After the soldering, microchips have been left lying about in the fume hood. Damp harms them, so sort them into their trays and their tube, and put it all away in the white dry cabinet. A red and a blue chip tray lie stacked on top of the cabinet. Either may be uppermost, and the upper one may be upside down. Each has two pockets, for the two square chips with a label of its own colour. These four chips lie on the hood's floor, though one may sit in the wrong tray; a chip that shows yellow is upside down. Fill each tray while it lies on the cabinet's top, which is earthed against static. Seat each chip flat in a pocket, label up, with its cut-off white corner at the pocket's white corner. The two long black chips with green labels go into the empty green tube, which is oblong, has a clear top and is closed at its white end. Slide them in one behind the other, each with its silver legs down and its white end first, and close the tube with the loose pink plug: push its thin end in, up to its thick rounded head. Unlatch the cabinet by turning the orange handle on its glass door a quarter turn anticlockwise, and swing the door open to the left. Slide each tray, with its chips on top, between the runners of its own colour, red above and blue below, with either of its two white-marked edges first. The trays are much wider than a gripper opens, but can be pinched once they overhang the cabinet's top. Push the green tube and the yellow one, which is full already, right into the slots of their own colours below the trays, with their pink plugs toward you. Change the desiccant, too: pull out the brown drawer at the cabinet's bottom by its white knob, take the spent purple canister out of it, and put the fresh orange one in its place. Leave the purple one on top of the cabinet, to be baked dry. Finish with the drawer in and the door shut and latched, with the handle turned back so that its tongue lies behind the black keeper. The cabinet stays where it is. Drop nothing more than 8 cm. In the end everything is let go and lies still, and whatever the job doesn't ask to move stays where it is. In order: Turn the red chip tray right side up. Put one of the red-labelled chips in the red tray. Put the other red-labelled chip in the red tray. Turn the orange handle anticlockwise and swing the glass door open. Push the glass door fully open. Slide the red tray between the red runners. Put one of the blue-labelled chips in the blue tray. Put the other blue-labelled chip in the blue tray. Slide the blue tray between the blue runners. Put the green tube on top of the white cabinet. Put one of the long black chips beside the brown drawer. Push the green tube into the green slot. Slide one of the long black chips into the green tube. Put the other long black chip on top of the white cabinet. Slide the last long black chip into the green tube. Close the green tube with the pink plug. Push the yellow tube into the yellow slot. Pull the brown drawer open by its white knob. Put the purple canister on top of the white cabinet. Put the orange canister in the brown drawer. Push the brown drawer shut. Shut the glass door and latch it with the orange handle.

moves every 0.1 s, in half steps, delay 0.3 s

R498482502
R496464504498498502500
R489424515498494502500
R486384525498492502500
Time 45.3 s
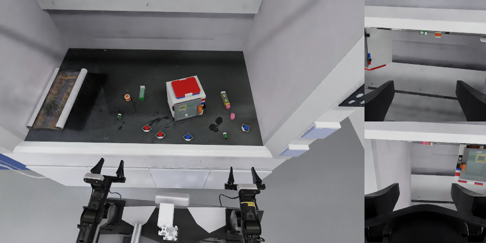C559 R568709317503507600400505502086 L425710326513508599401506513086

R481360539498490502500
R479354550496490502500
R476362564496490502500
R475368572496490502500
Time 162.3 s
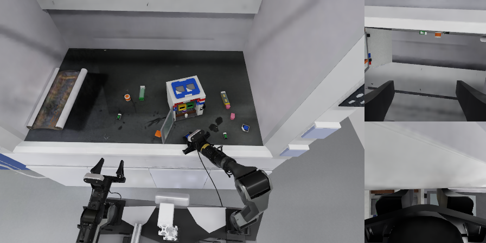C559 R509728365443545569423500437037 L425710326513508599401506513086

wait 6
R500492500
R498486500
R500462504500502500490
R503442510502506500490
R509412519502516502490
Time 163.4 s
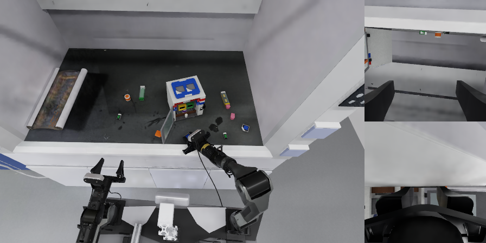C559 R509727365444545569422500437037 L425710326513508599401506513086

R514394525502524502490
R516384531500530504490
R516380533498532506490
R513382539496530506490
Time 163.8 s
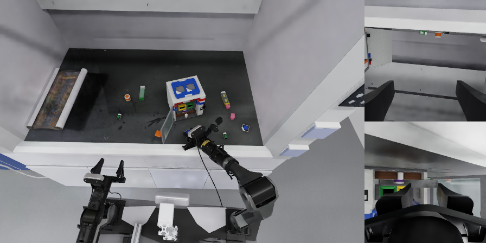C559 R509714368448543574418501442037 L425710326513508599401506513086

R507382542496526504490
R499388550498520500490
R494392559500516496490
R487410569501512490490
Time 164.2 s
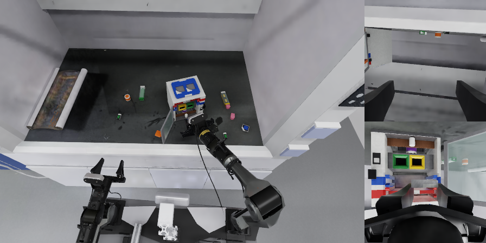C559 R511693375460541582410498457037 L425710326513508599401506513086

R481426575501510488490
R477440578503508488490
R477444578503508488490
R475458576503506490490
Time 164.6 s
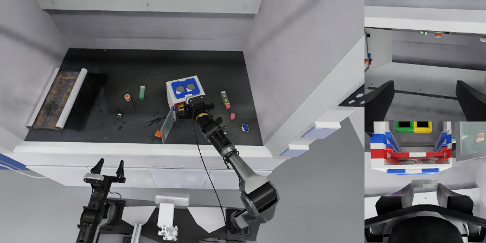C559 R508674386467540586406498465037 L425710326513508599401506513086

R477470568501506492490
R485484545502504494490
R490496537500502496490
R494500532500502496490
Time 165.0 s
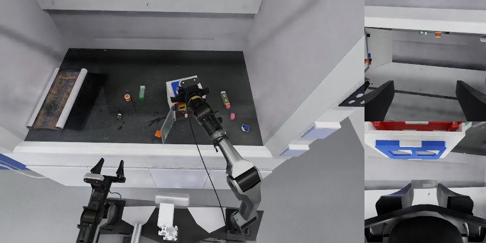C559 R503667399472540587405500469037 L425710326513508599401506513086

R496498530
R500498526502502496490
R503494522502502498490
R509490517
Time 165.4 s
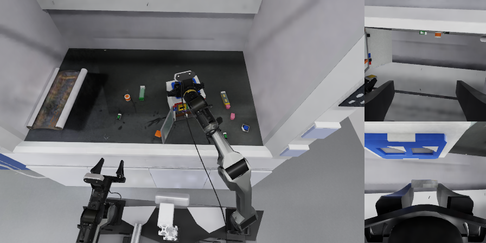C559 R499669405472543586405499470037 L425710326513508599401506513086

R511488513504502498490
R513486513504502496490
R513486513
R513486511504502496490
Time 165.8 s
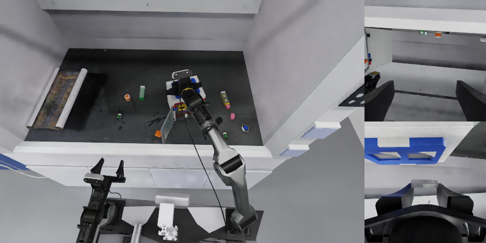C559 R498673408472545585405498470037 L425710326513508599401506513086

R515482507504502498490
R516478503506502498490
R516472499508502497490
R516470499508502497490
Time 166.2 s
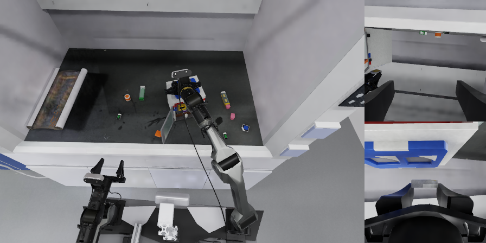C559 R497675410473546584405498470037 L425710326513508599401506513086

R516472499508502497490
R516470499508502495490
R516472499508502497490
R514474499506502498490
R510480499
R504488498
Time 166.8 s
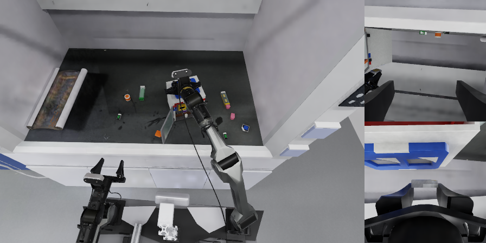C559 R498674410473546584404498471037 L425710326513508599401506513086

R502496498
hold
hold
hold
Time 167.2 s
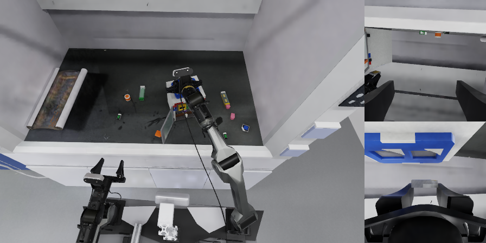C559 R499672410474544586404499471037 L425710326513508599401506513086

hold
hold
hold
R498508502
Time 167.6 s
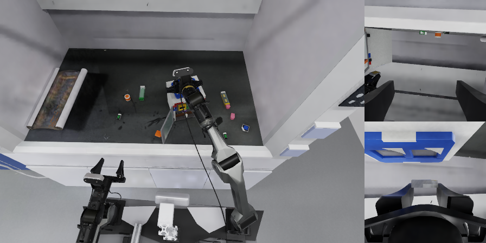C559 R499672410474545586404500471037 L425710326513508599401506513086

R500514504
R498528504
R498536504
R496536504
R496524504
R496518504
R498516502
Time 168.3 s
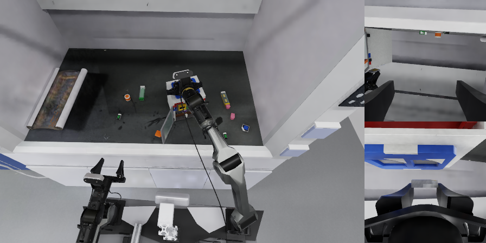C559 R499677410475546585404501471037 L425710326513508599401506513086

R496516500
R496518500
R496516500
R496514500
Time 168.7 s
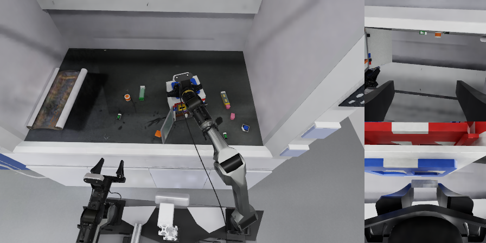C559 R499680410475545585404501471037 L425710326513508599401506513086

R496514500
R496510500
R496506500
R496504500
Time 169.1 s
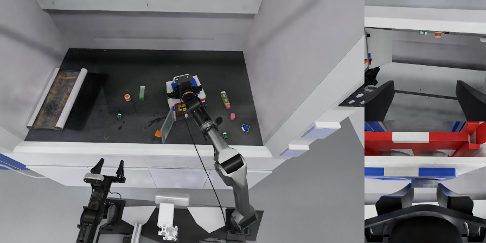C559 R500682410475545586404501471037 L425710326513508599401506513086

R496504500
R496504500
R496504500
R496504500
R496504500
hold
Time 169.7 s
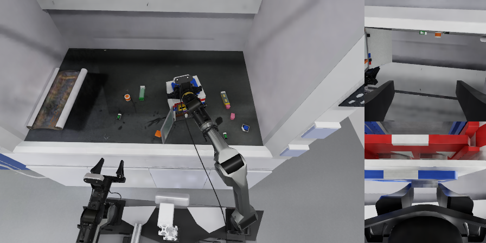C559 R499682410474545586404500471037 L425710326513508599401506513086

hold
R498502500500498500514
R498502500500498500511
R498502500500498500508
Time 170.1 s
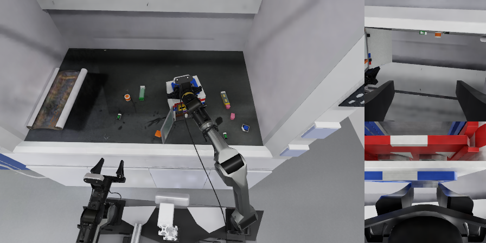C559 R499682411474544586404500471037 L425710326513508599401506513086

hold
R500504498
hold
R502494494
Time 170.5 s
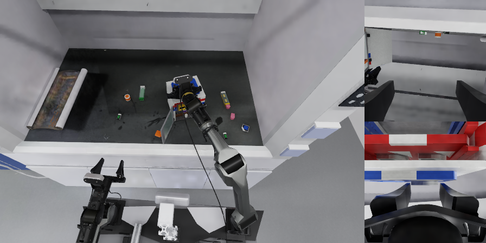C559 R499682411474544586404500471047 L425710326513508599401506513086

R503486488
R516472475
R530462462496500500500
R551472458492500501500
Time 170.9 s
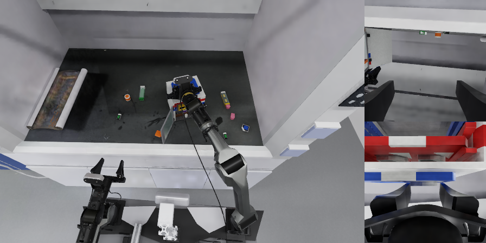C559 R499681410473544586404499471047 L425710326513508599401506513086

R571486459488500503500
R578502467488500503500
R580520473488502505500
R578530475493502509500
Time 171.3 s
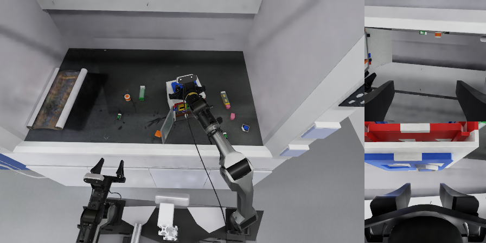C559 R505674403472544585405498470047 L425710326513508599401506513086

R579532477495502510500
R553526488497500508500
R554526492501504510507
R560534494503508512507
